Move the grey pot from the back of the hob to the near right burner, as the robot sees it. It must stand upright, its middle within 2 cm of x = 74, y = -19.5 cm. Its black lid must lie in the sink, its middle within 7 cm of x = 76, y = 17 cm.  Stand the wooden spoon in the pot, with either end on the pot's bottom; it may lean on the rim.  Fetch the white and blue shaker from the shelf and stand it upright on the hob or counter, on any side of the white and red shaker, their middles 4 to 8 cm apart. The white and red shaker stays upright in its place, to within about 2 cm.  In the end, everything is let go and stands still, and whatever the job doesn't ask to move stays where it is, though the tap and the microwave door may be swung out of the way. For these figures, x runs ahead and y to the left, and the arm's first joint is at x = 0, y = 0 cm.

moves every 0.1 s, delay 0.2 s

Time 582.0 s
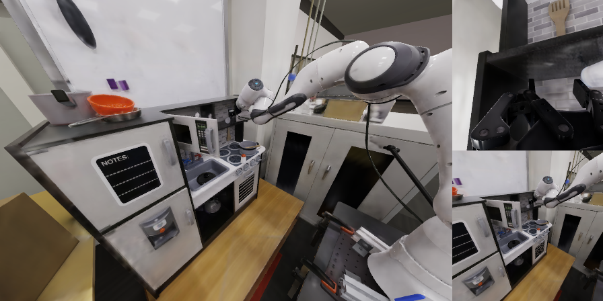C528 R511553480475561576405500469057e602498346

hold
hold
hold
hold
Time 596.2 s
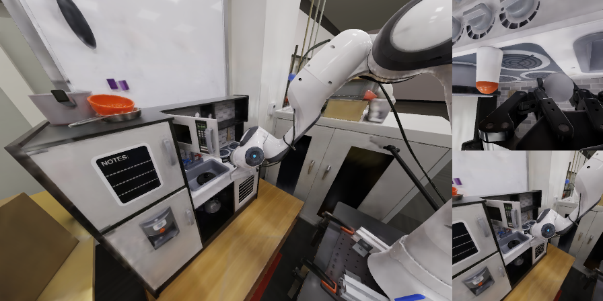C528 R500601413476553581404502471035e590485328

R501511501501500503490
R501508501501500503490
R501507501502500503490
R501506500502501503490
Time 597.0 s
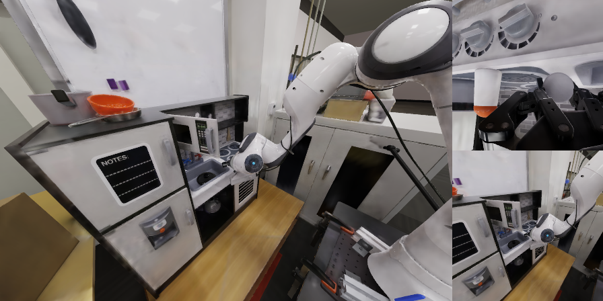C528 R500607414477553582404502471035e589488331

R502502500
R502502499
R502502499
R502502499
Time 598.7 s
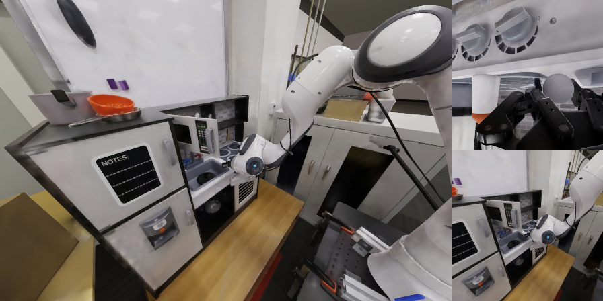C528 R500608414475551582404500471046e588489332

R500499496
R500499496
R500499496
R500499496
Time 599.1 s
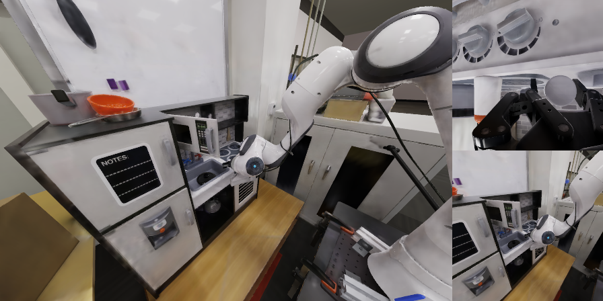C528 R500609415475551582404500471052e588489332

R500499496
R500499496
R500499496
R500493496495500498500
R500487497491500497500
R499484497484500495500
R499482500478499494500
R499483506476498494500
R500487511475497494500
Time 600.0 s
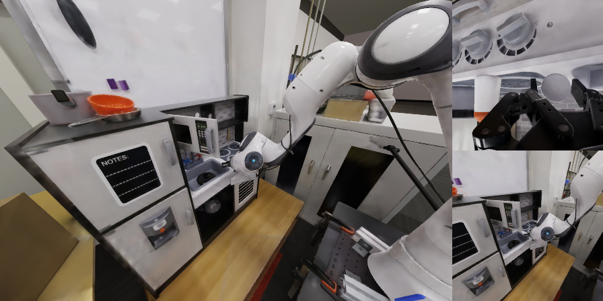C528 R500608411478562575404499472052e589487331

R500491513475497495500
R498494513474496495500
R495495511474496496500
R493497510474495497500
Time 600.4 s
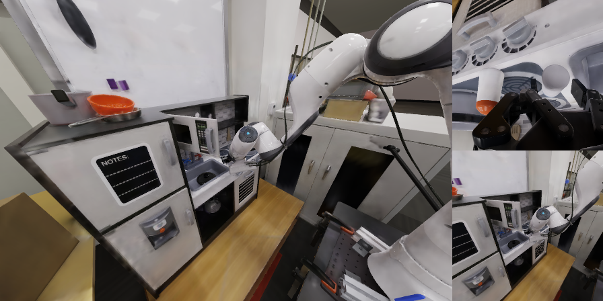C528 R502605411483581557404499473052e594486332

R494499512474496497500
R494501513473496497500
R493500513472497497500
R492500514472497498500
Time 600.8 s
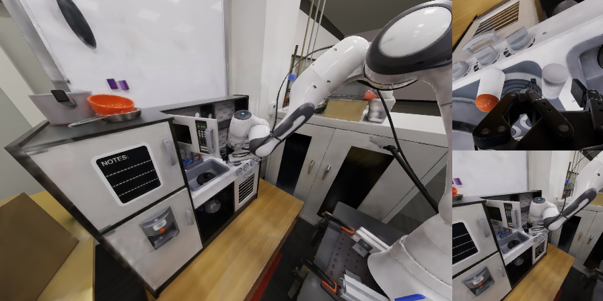C528 R501605411486592537404497471052e598488336

R491499514472497499500
R491499514473497500500
R491499514475498501500
R491498513477498501500
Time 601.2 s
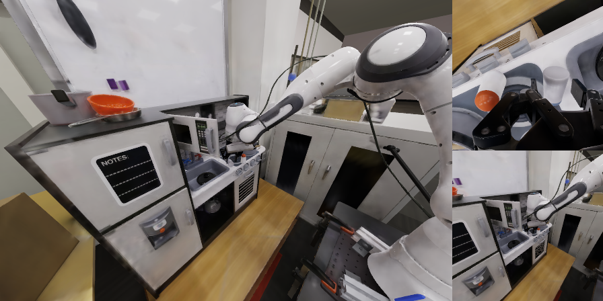C528 R502605411493599510404496471052e600497344

R492498513480499502500
R491498512483499503500
R491500511485499503500
R492501510486498503500
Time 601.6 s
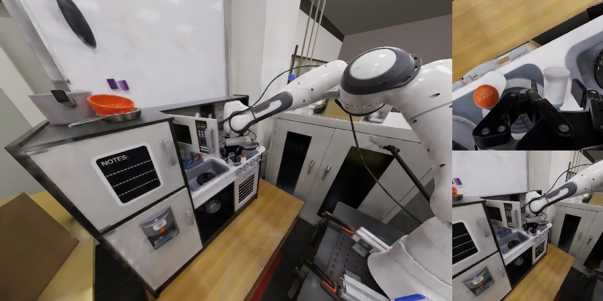C528 R501606411496600492404494471052e598505349

R493502510486498503500
R494503510486499504500
R494502511489499504500
R495503511490499504500
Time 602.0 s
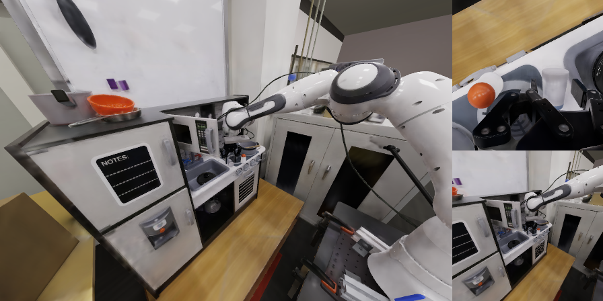C528 R501608411499598481405493471052e594512352

R496504510490499504500
R496502510490499504500
R497500510492500505500
R497498511494500505500
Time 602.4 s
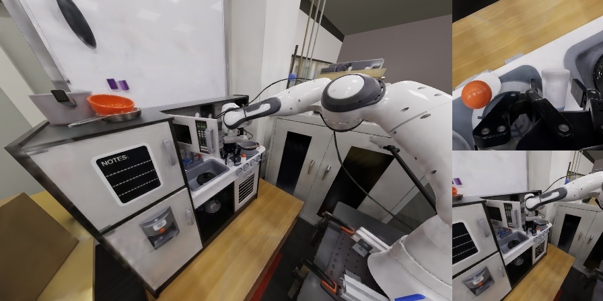C528 R500610411499597475405492471052e591517353

R498497510496500505500
R499497509496500505500
R499497509497500504500
R500497509497500504500
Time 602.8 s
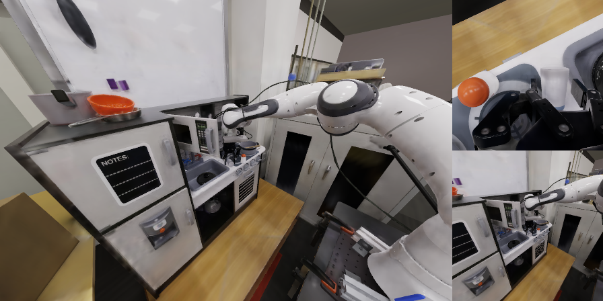C528 R500610412499596473405491471052e590521353

R500497509497500504500
R500497509497500504500
R500497509497500504500
R500497509497500504500
R500497509497500504500
R501497509497500504500
R501497509497500504500
R501498507498500503500
R501498506
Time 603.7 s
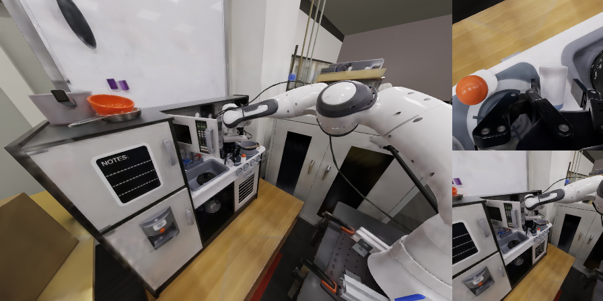C528 R499610412497596471405488471052e589522353

R501498505
R502498504
R501498504
R501498504
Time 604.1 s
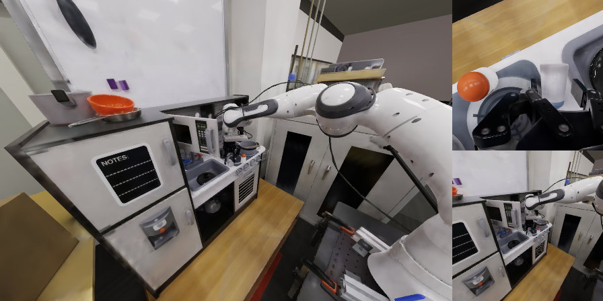C528 R499610413496595470405487471052e589522353

R501498504
R501498504
R501498504
R502499504
R502499503
R502499502
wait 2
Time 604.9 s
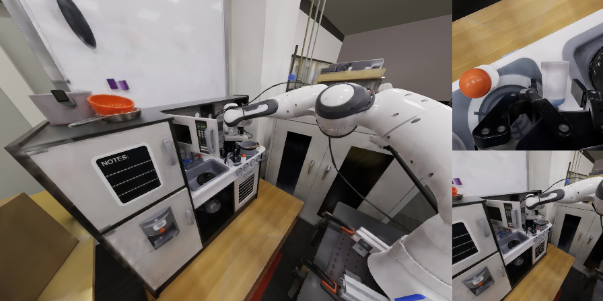C528 R499610414495595470405486471052e589523353

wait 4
R500500500500500500460
R500500500500500500460
R500500500500500500460
R500500500500500500461
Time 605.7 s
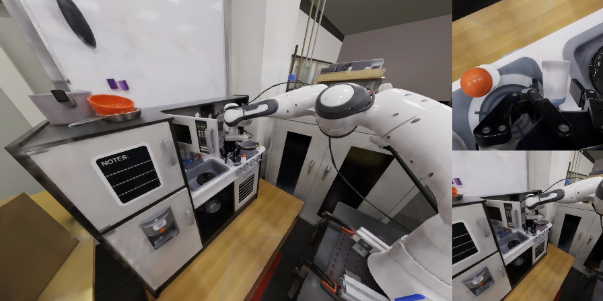C528 R499610414495595470405486471044e589523354

R500500499500500500469
R500500499500500500469
R500500499500500500469
hold
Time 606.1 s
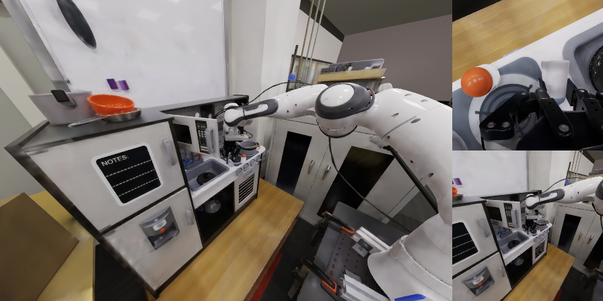C528 R499610414495595470405486471031e590522353

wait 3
R501494499505501500490
R501488499509502500490
R503480499517503501490
R507474498523505500490
R513477496528506499490
R517483491529507499490
R520490488530507499490
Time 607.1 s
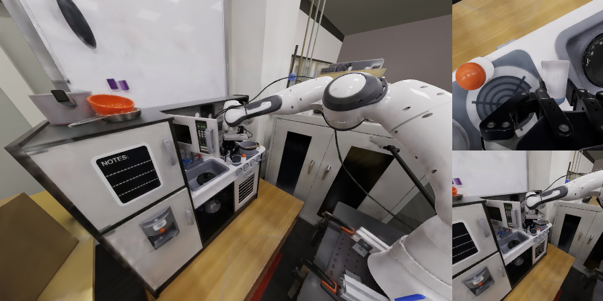C528 R497605416491598483405486472031e593514352

R521494487530507499490
R521495488530506500490
R519493488530506501490
R517490488530506501490
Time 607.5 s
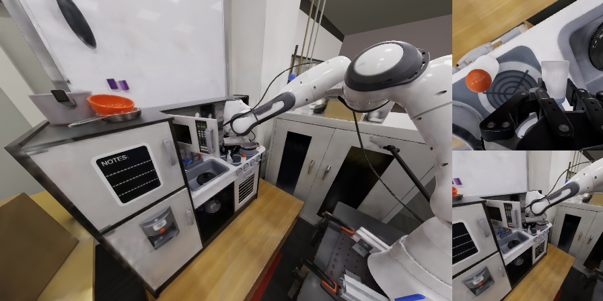C528 R499603416490599514403494476031e599499345

R514488488530506502490
R510485486530505503490
R507484485529505504490
R506485484529504504490
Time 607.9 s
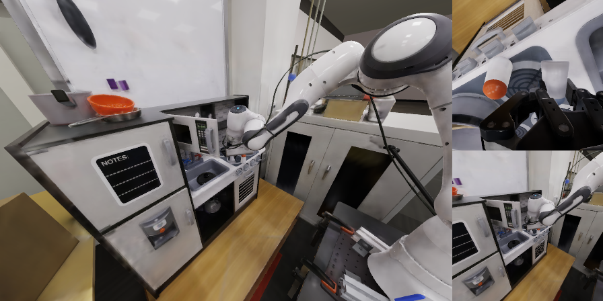C528 R504603417492590543402500482031e598490337

R504486484528504504490
R503487483527503505490
R503488484527503505490
R503489484527503504490
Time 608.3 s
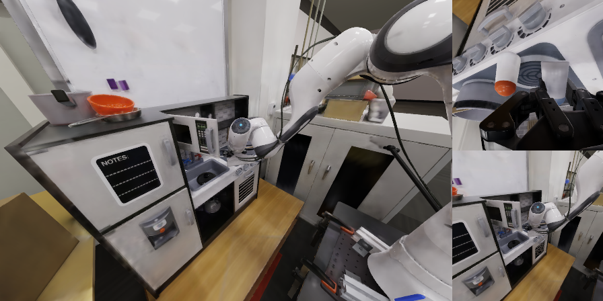C528 R506600417494574567401504488031e593485329

R502489484527503504490
R500491484527503504490
R499493484527502505490
R496499485525500505490
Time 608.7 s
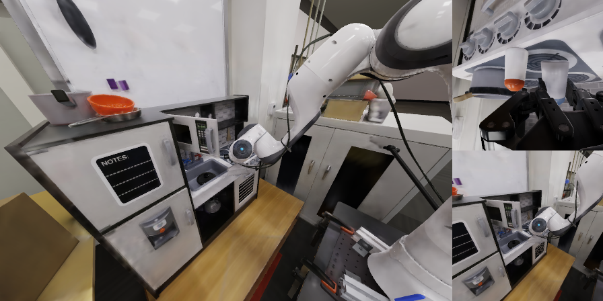C528 R509598416499552585400505496031e588484325

R493507486522499505490
R491513487517498504490
R489516489514498504490
R487517490509497503490
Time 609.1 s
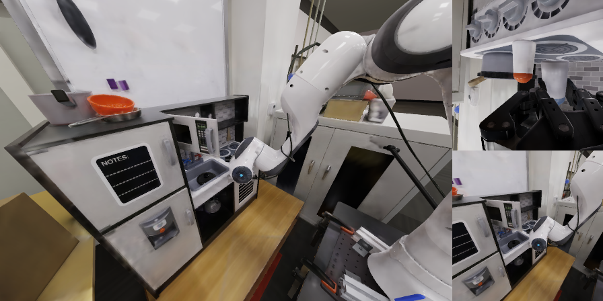C528 R511596415503532595400504502031e583485323

R486516491506496503490
R484515492503495503490
R483514493502495503490
R482513493501495503490
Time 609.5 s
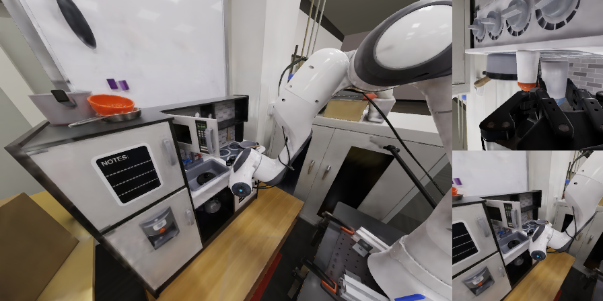C528 R513600414505523597400504504031e578490325

R482511493501494503490
R482509492500494503490e498508507
R482508492500494503490e498506506
R483507492500495503490
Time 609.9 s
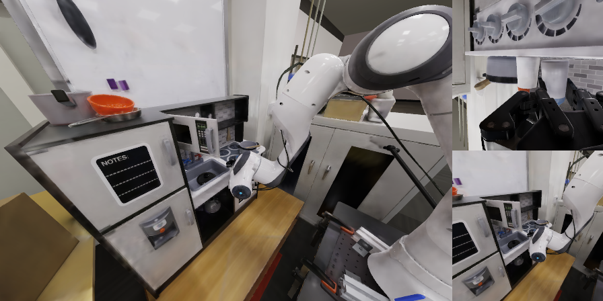C528 R513601415505522598400504504031e577491325

R483507492500495503490
R483508491499495503490
R483508491499495503490
R483508491499495503490
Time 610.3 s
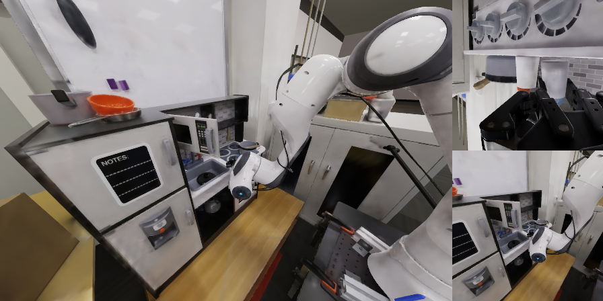C528 R513601415505521598400504504031e577491326

R484508491499495503490
R484508492499495503490
R484508492499495503490
R484508492499495503490
R484508492499495503490
R484508492499495503490
R487507493499496503490
R491506495499498502490
R496504497
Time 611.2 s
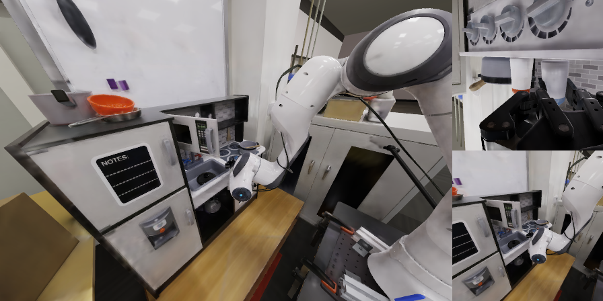C528 R510602413501521598400502501031e577492326

R497504498
R498504498
R499504498
R499504498
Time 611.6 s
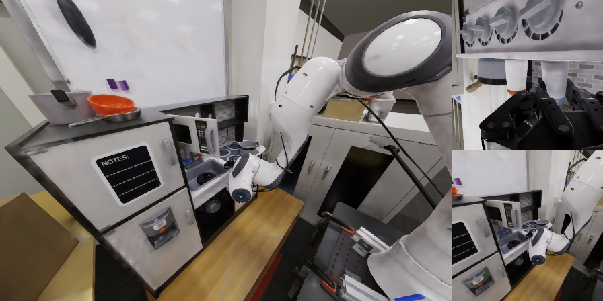C528 R509602413501521598400501500031e577492326

R499504498
R499504498
R499504498
R499504498
R499504498499499500522
R499504499499499500521
R500504499499499500521
R500502500500499500514
R500499501500500500505
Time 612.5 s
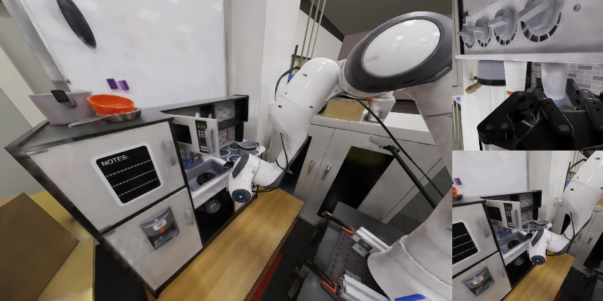C528 R508603412500522598400501500047e577493327

R500496502
R500495502
R500495502
R500495502
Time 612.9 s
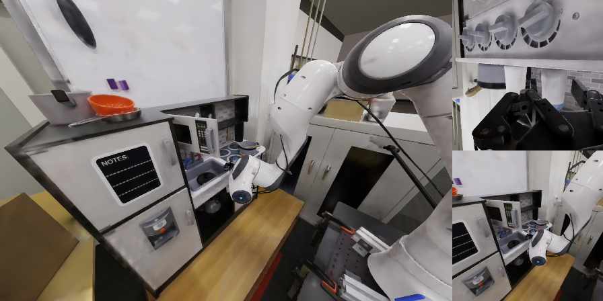C528 R508604412500522598400501500053e576493327

R501495501
R501496501
R501496501
R501491488
R501486476
R503474462
R507461452
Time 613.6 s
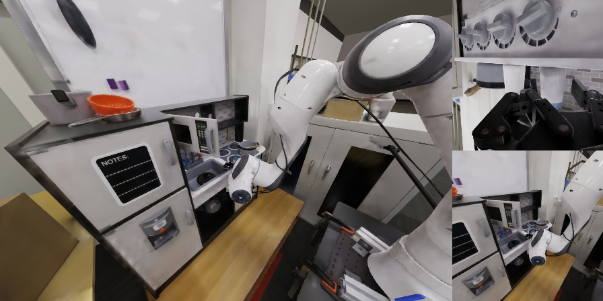C528 R507604412499522598400501499053e577493326

R511451453
R513445457
R515449466502501497500
R516455473502501496500
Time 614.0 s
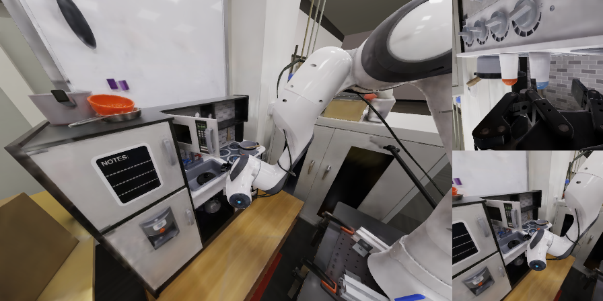C528 R505597401499523597400498499053e578488322

R516469482501501496500
R515481488500501496500
R514489492500501496500
R512494493499501496500
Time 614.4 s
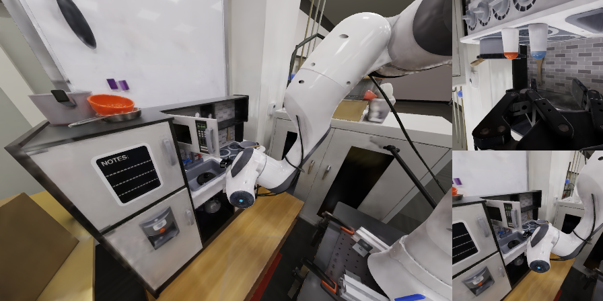C528 R505586395499521598400498499053e582481315

R510495494499501496500
R510494494499501497500
R509494494499501497500
R509494494499501497500
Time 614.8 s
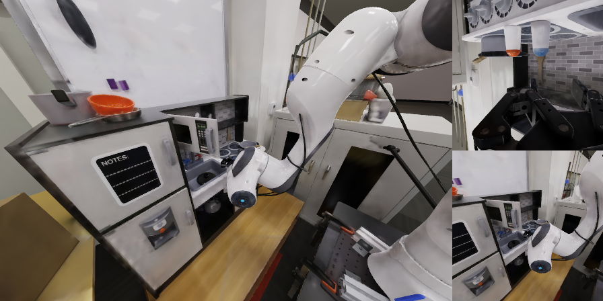C528 R506586394499521598400498499053e583480314

R509494494499501497500
R509494494499501497500
R509494494499501497500
R508494495
R505495496
R503497498
hold
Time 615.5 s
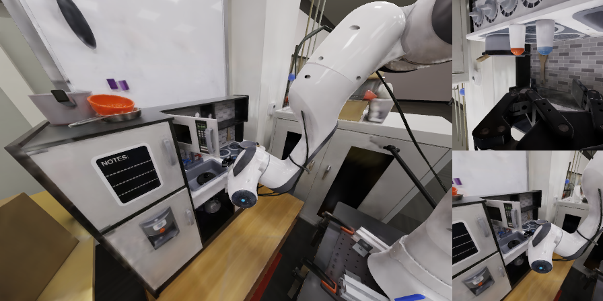C528 R508584393500522598400500500053e584479312

hold
hold
hold
hold
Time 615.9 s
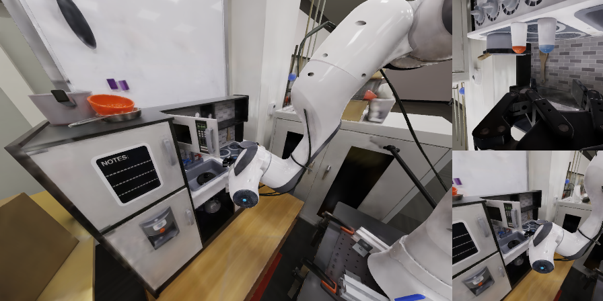C528 R509584393500522598400501500053e584478312

hold
hold
hold
hold
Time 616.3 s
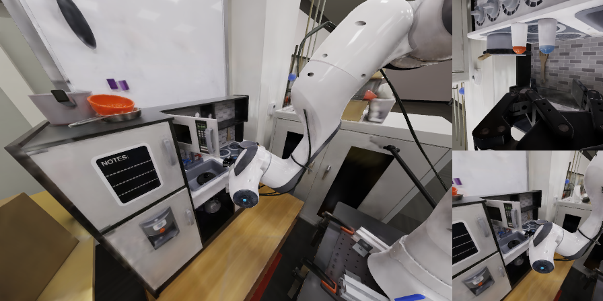C528 R509584393500522598400501500053e584478311

hold
hold
hold
hold
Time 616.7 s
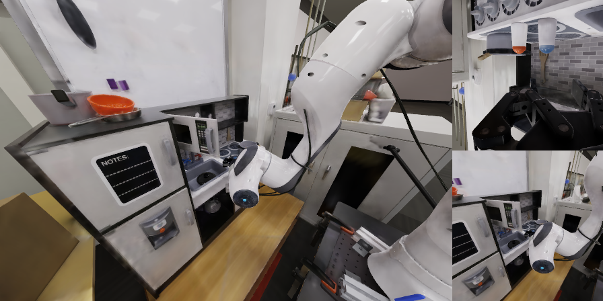C528 R509584393500522598400501500053e584478311

hold
hold
hold
hold
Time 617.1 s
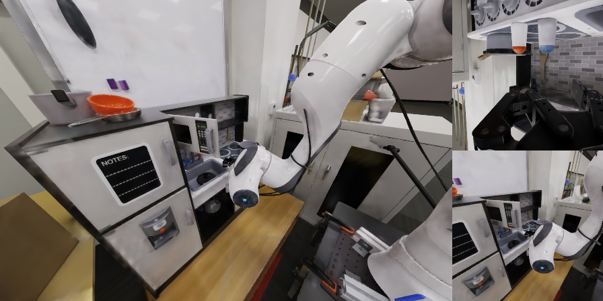C528 R509584393500522598400501500053e584478311

done
